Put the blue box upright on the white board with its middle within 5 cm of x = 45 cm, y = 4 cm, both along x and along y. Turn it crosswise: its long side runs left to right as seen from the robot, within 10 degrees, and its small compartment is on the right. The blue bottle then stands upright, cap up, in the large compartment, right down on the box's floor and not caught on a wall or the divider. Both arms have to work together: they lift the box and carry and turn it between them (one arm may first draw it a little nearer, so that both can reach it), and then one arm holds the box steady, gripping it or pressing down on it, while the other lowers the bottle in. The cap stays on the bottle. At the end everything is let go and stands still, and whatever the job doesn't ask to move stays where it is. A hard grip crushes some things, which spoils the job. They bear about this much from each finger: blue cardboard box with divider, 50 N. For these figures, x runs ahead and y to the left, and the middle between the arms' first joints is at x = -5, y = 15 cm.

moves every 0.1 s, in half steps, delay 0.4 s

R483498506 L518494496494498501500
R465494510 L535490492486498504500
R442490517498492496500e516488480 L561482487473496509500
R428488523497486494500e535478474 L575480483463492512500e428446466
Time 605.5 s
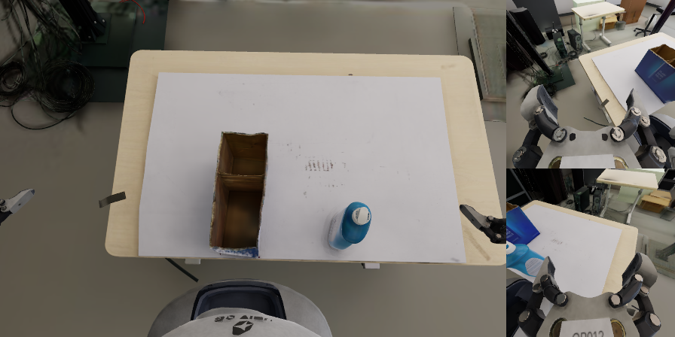C573 R610666294465528589593498537127e586688189 L394656301541527587591498458126e409676189

R408496525490472487493 L588478478454492516500e393418482
R393496529486464486493 L591488473444492519500
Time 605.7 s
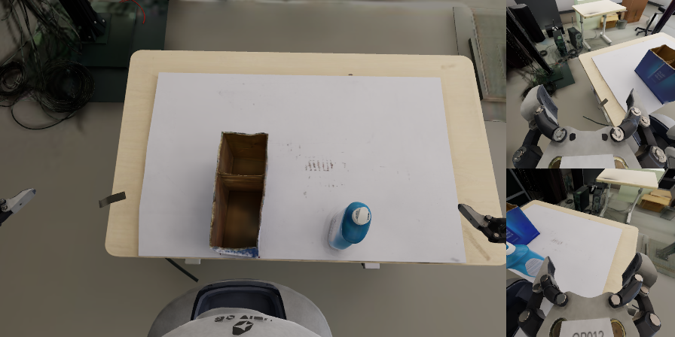C573 R609666295465528589593498537127e586688189 L396656300540530587591497459126e408676188

R385494532486456482479 L593490473444492521500
R379494534486450480483e617422551 L592488475446490520500e365328599
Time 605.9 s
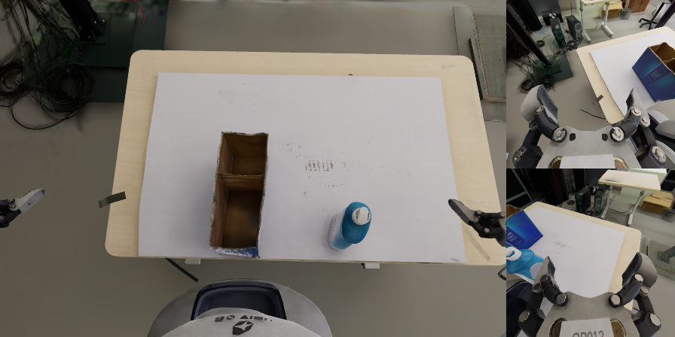C573 R603664297463529588592497539127e587687188 L401654299536540584593494463126e404673186

R381498536483450478472e623398568 L597492472446490520500e381266617
R383508532481450476481 L595500471445490525500
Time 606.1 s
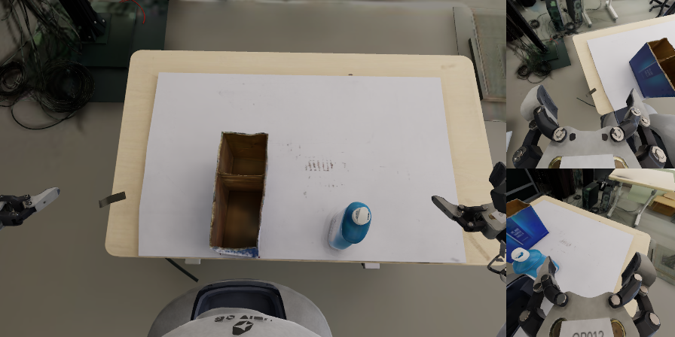C573 R594664300456534583587495549123e593684188 L409653297530557576595491469126e393664186

R383508534481450478472 L601510468448488524500
R385508536483452478481 L602514464449484528500e588180633
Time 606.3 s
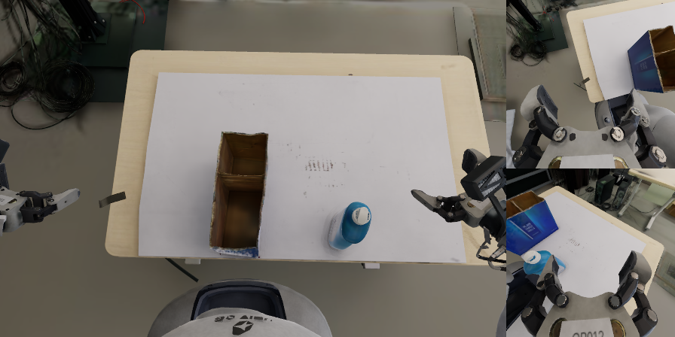C573 R582663303445541573578493562110e602679193 L418652294524573564596490475126e380651195

R386512538483452478471 L616528458459482527500e628258646
R376508541483446476481e445480682 L636536456469488524500e659318648
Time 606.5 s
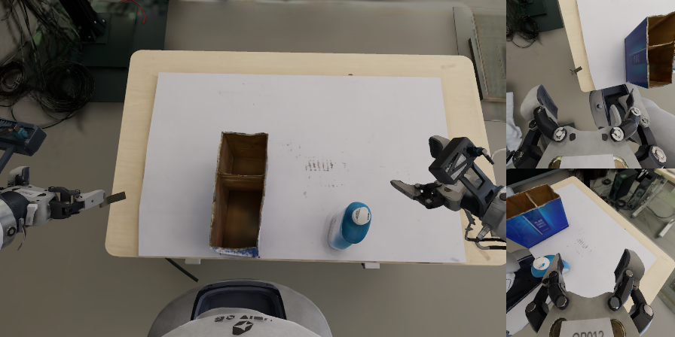C573 R569663306437549560565491576094e614669200 L430652291518585549598490480126e369627206

R364506544485446478477e419478683 L639548451484494516500e667362617
R364506546487448477486e409458670 L632552456497496512500e669396587
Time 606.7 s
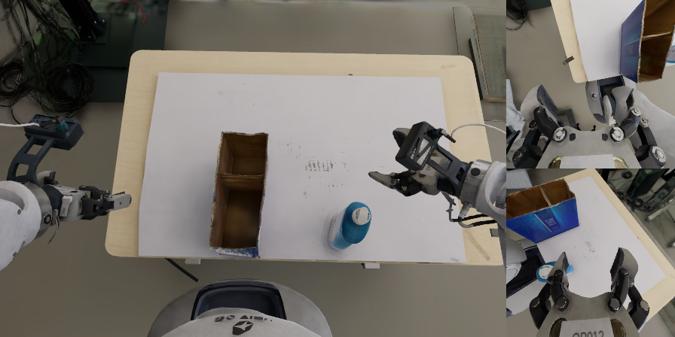C573 R558664309432557546551493586077e620660211 L439652287513593535599492485126e370599217

R378508541492466487491 L618554458509496507500e654432572
R400512538495484493500 L608556459517500504500e652450559
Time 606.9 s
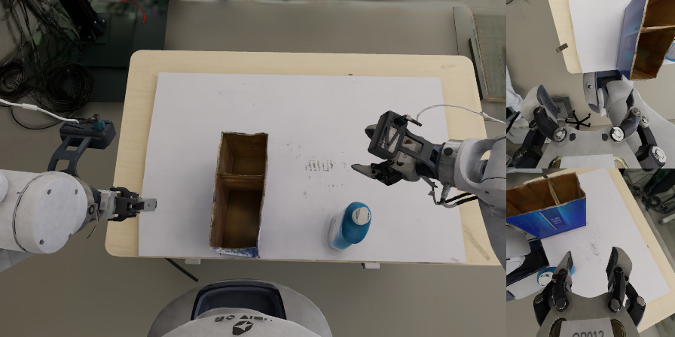C573 R549666312430564531537496593060e618657225 L450654283505597524600497492126e380578228

R413518528498494496500 L592554461522504501500e650454529
R420516526e458482539 L574550465524506501500
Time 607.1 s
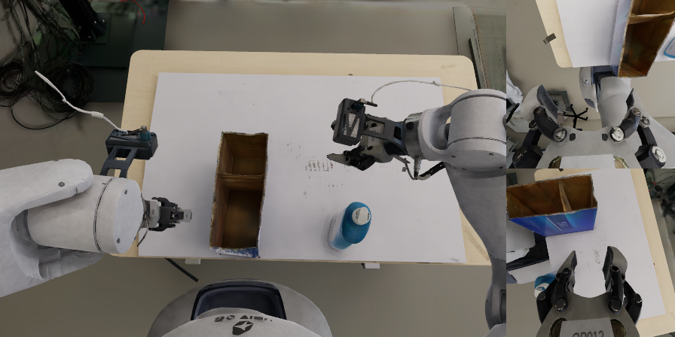C573 R535667316431571514519499598046e610656242 L463658279502598519600500494126e394566238

R434514520e473476529 L555538475522506499500
R448516518 L546532478520506498500e613480483
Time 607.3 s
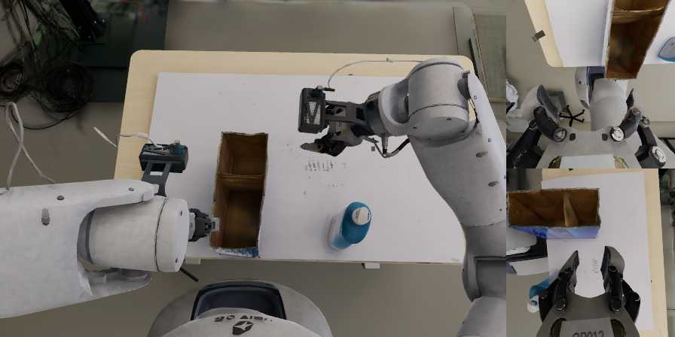C573 R524668320433574506509500600041e602653253 L474663276500597523600500497126e409560244

R459512515 L534524484514504498500e590486479
R467508510 L525520489512504501500
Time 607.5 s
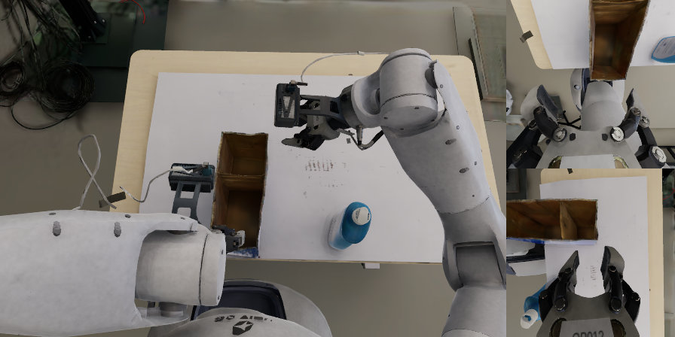C573 R515670323433574504508501600041e596653258 L483668272501595530600500497126e423556247

R483504506e499480510 L516510496506502499500
R492502503e509478505 L506504497
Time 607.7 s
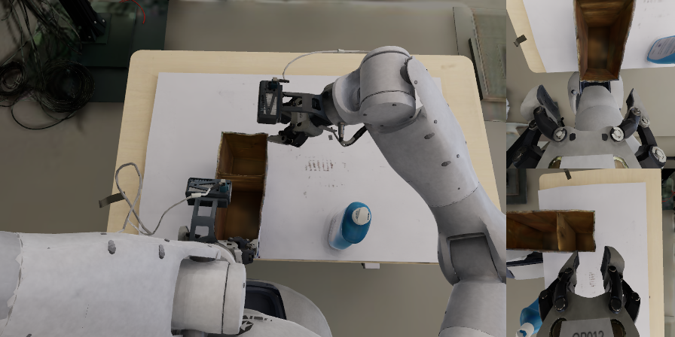C573 R509672325433574504508501600041e593651261 L489672270503593537600499496126e435554247

R504502504
hold
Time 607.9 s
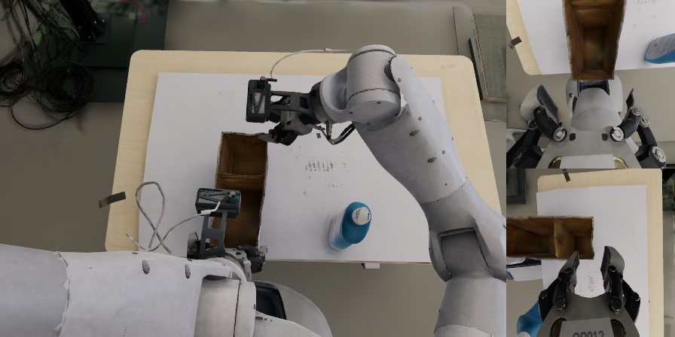C573 R505673326433574504507501600041e591650263 L492674268503591541600499494126e443552245

hold
hold
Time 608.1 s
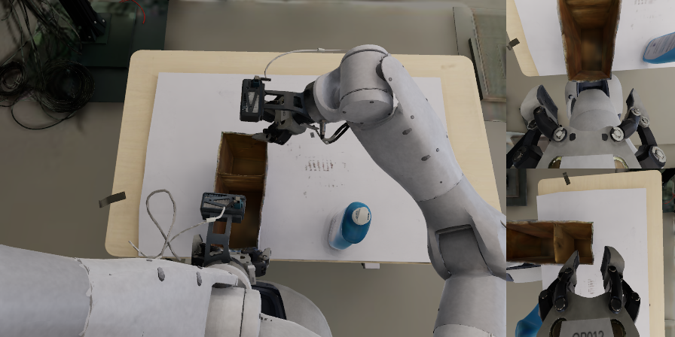C573 R503673326433574504507501600041e590649263 L493675268504590543600499494126e446553244

R488518501 L499518508
R476538503 L496538515500502500500
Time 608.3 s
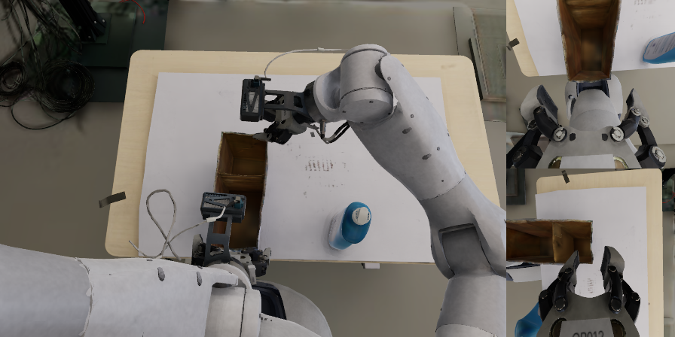C573 R503673326433574504507501600041e591648263 L493675268504590543600499494126e446553244

R464552498498500500493 L494550519
R460554499498500500493e482508504 L496552521
R462546498498500500486e483502506 L498544520
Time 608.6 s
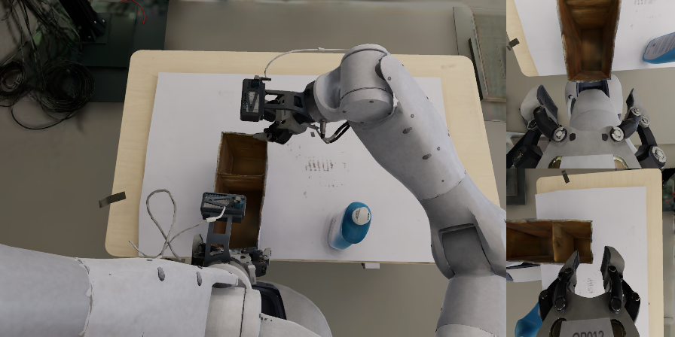C573 R503673327433574505508500600041e590648263 L493676268504590543600499493126e446553245

R472542499500500496487 L498538518
R476526501500500498489 L500528514
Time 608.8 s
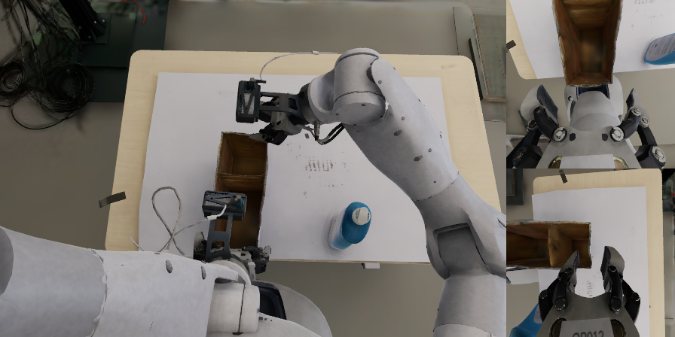C573 R500677327433574505508500600040e589650264 L493680270505590543600498492126e449555248

R482522498498500500495 L499520510
R490514499498500500487 L499510506502500500493
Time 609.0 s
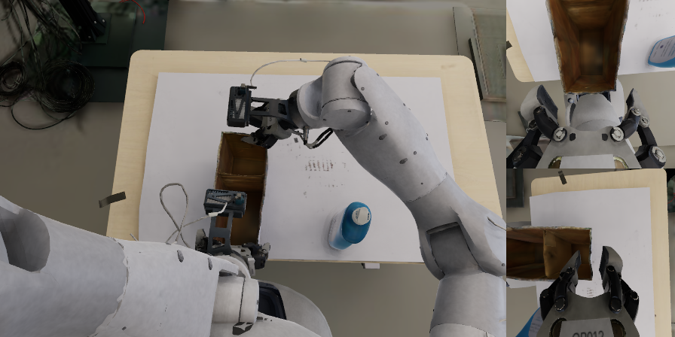C573 R496682327433574505508501600033e587651264 L493685272505590543600498492126e452558251

R496510498500500500487 L498506504502500500493
R498506498500500500490 L500502502500500502486
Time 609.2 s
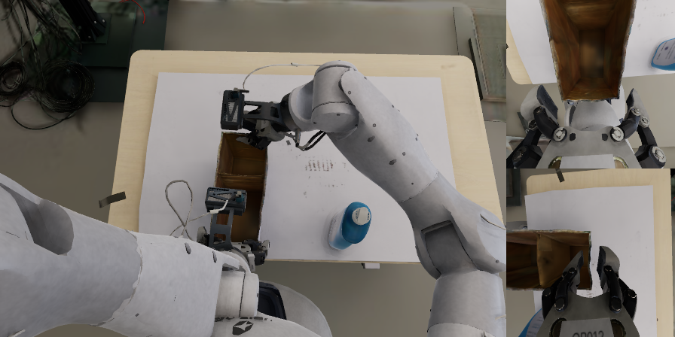C573 R494685327433574505508500600024e585651265 L493688273504590543600499493126e454560253

R498504496500500500493 L500502502500500502486e495506509
R498502496500500500495 L500500502500500500486e493504507
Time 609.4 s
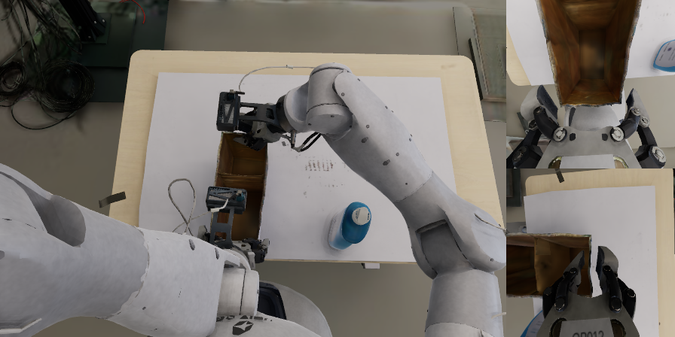C573 R492687328433574505508501600018e584652265 L493690274504590543600499493125e455562254

R498502496 L502500500500500498486
R498502496 L504498500500500498486
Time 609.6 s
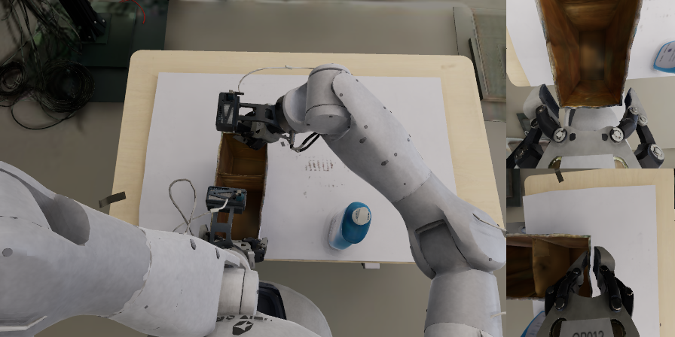C573 R492687328433574505509501600007e584652265 L493690274504590543600499493119e455562254

R498502496 L504498500500500498493
L504500500500500498493
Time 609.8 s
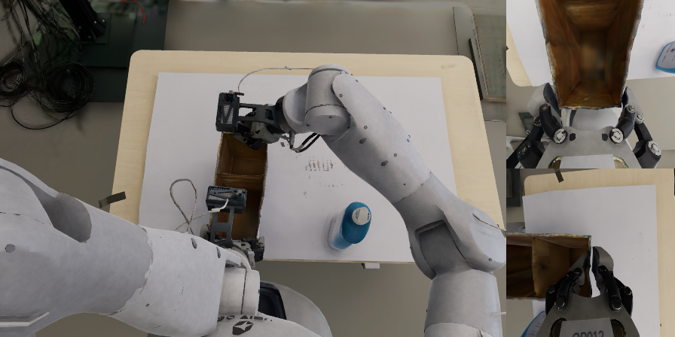C573 R492687328433574505509501600004e584652265 L492690275503590543600500493111e455562255

L504500500500500498493
hold
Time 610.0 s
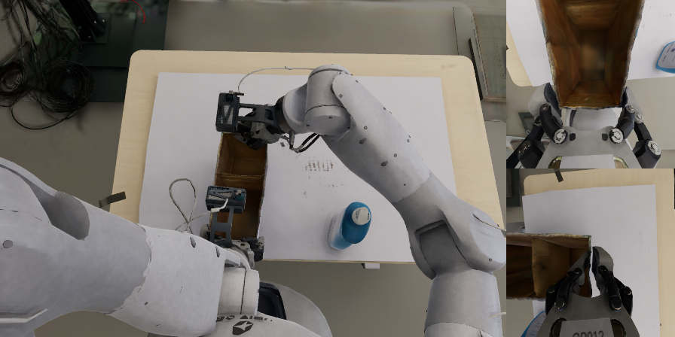C573 R492687328433574505509501600004e584652265 L492690275503590543600500493110e455563255

hold
hold
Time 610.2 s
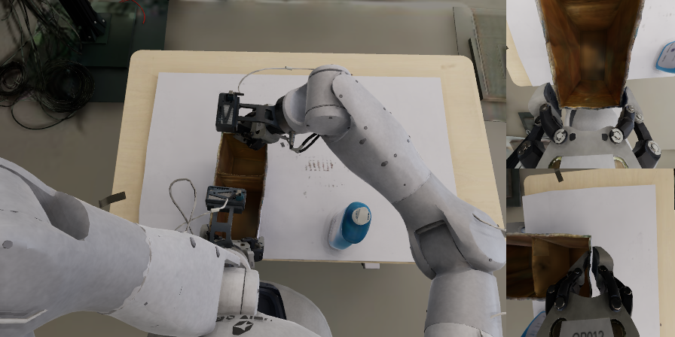C573 R492687328433574505509501600004e584652265 L492690275503590543600500493110e455563255

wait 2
R500490498 L502486502
R500476498 L500474502
R511458509500504500497 L503458512502506500490
R522446518502508500497 L507450521502510500490
R541460525502520500497 L506466530504520500490
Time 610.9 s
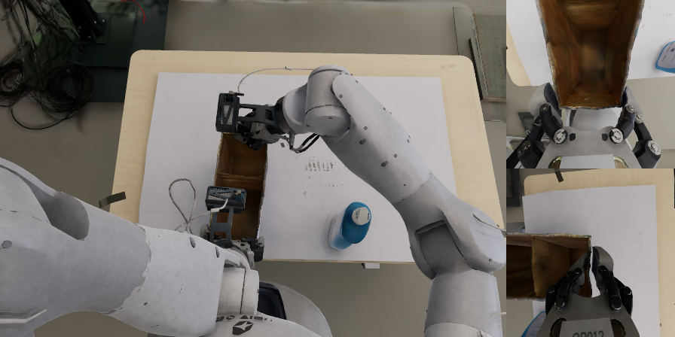C573 R492687327433574505509501600004e584652265 L492690274504590543600499493110e454562255

R555480526502530502497 L502484534504530500490
R559492521502534502497 L496496535502534500490
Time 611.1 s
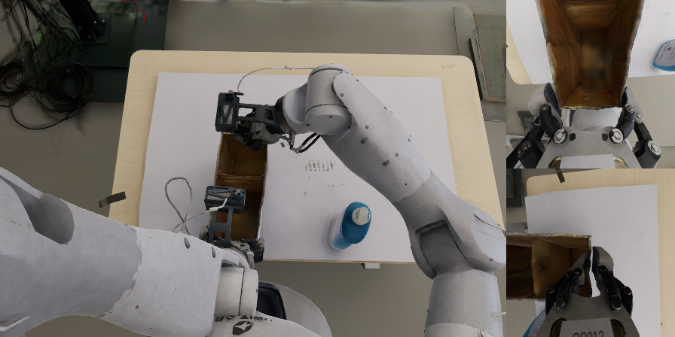C573 R492686327434575505509502600004e584651265 L493687274504591542600499492110e452560254

R558494517502532502497 L496500533500534500490
R558494515502532502497 L496500537500532500490
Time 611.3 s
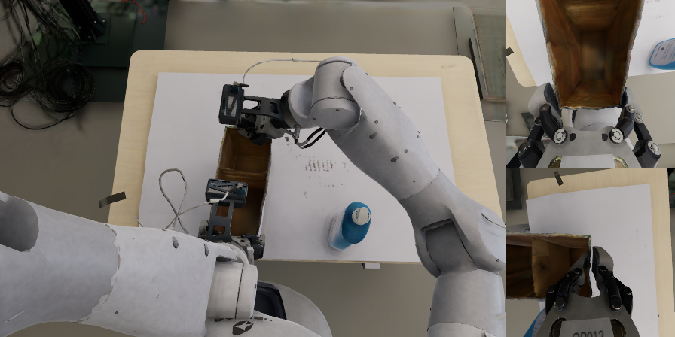C573 R496681329434575508514502599004e586650265 L493683276506591542599499487110e448558252

R558492515502534500497 L497498539502532500490
R558492513502534500497 L497498543502532500490
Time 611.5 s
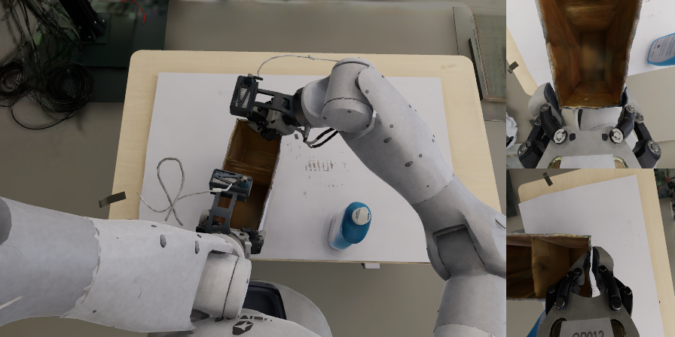C573 R502680332436575516526502597004e591650262 L493682279512590542597499475110e444558252

R558492511502534502497 L497498545502532500490
R555494508502534502497 L499498546502532500490
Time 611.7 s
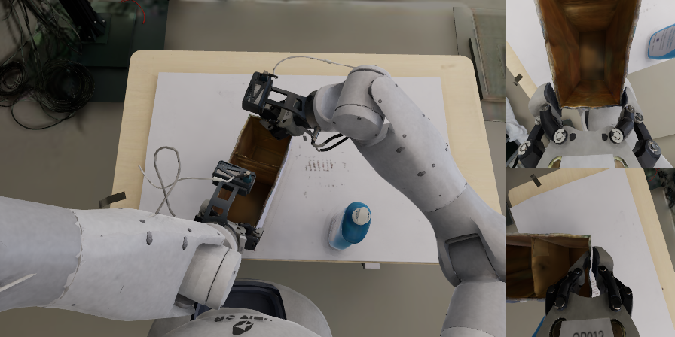C573 R508681333438575524537502593004e595651259 L493682282517590539593499463109e441558252

R555492508502534502497 L501498546500532500490
R555492506502532500497 L502496550500532500490
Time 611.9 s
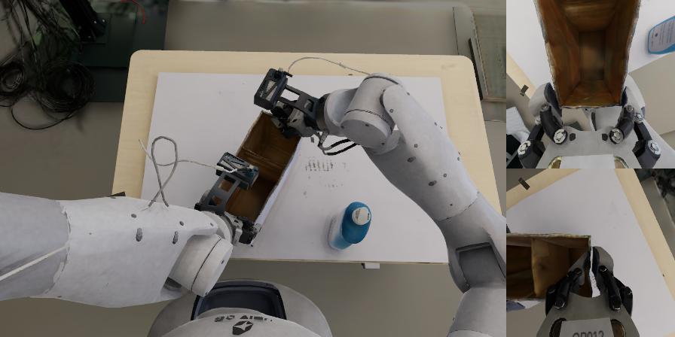C573 R514681335442575531549501587004e599651256 L493683286522590537587499452109e439557252

R553492504502532500497 L504498550502532500490e486516518
R550492500502534500497 L506498552502532500490e484520522
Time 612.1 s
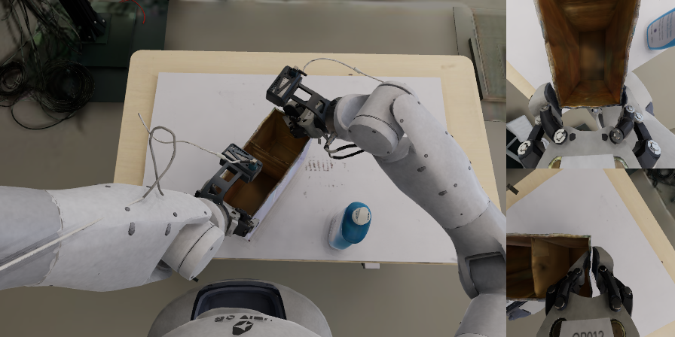C573 R520681336446575538559501581004e603652253 L494683289526590534581499441109e438557252

R550494498502534500497 L508500551500532500490
R548494496502532500497 L510500553500530498490
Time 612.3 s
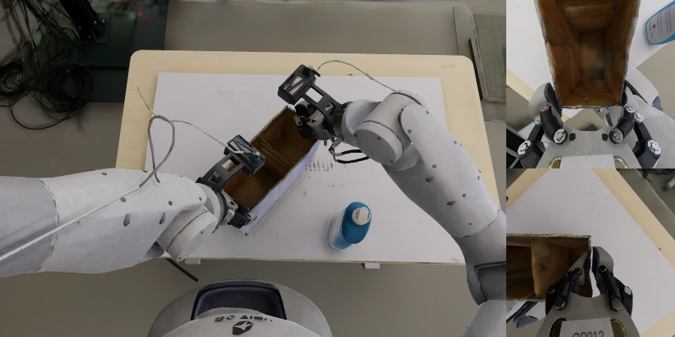C573 R526681336451575545569502573004e606652250 L494682294530590530573499431109e438558253

R548494496502532500497 L510500553502530498490
R546494495502534500514 L513500555502532500490
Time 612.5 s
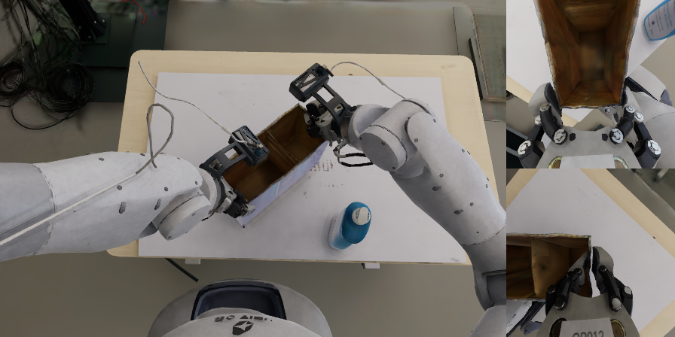C573 R532680336457575550577501564004e609652247 L494682298534590527563499423109e437559254

R543494493502534500496 L515500557502532500490
R543494491502532500495 L517500558502532500490
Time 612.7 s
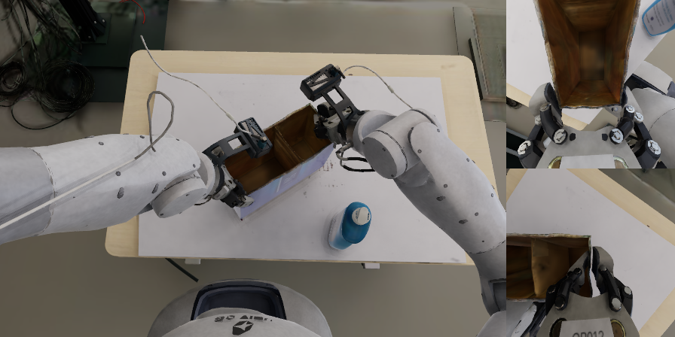C573 R537681336464575555585501553004e611652245 L495682303537590522553499415109e436561257

R541494491500532500495 L515500563502530500490
R537494490500532500500 L518500564502530500490e506550538
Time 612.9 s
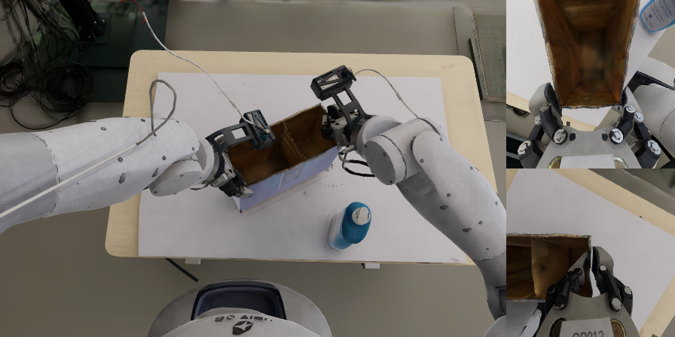C573 R542680336471575560590501543005e612652243 L496682307540590517543499410109e436564259

R535496488502534500500 L520500564502530500490e506556538
R538498500502528500500 L530502565502524498490
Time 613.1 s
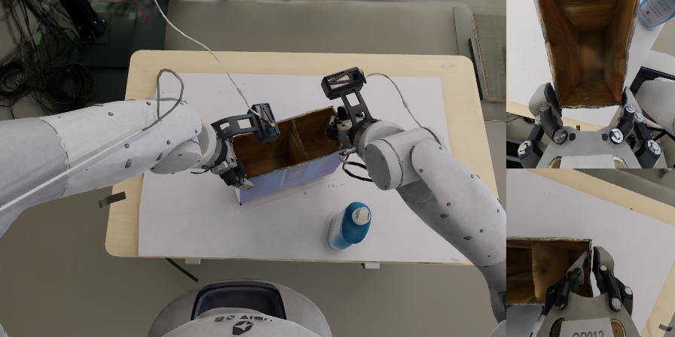C573 R547680335479575563595501531005e613651241 L498682312541590512530498405109e437567262

R542498511502522500497 L538504566504518498490
R532516514500512500497 L532518551504508498490
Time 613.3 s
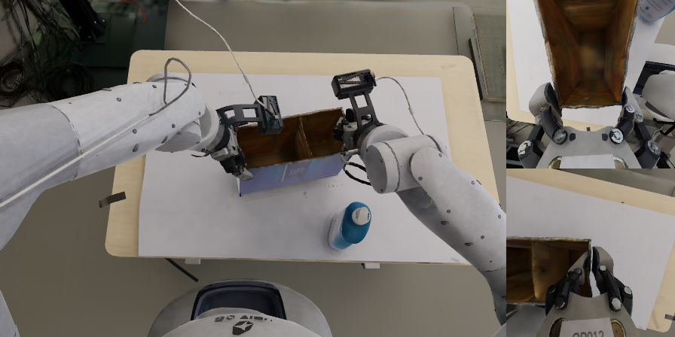C573 R551680334486575565598501519004e614651241 L500682317542590506518498402109e438571265

R518532512 L520534532
R506536503 L510534517
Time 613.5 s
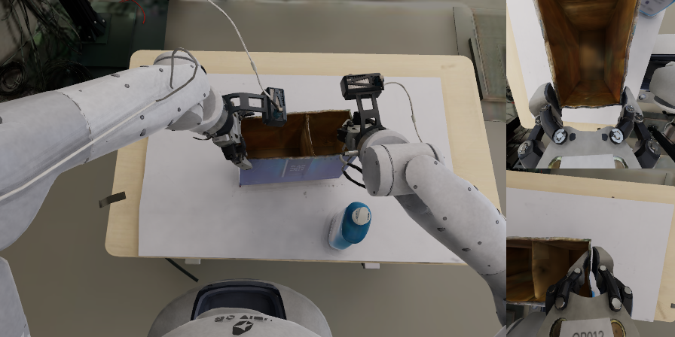C573 R554680333494575566600501507004e615651240 L502682322542591501507497400109e439577269

R502526500e493524493 L506526513
R500514500e491522495 L504514514
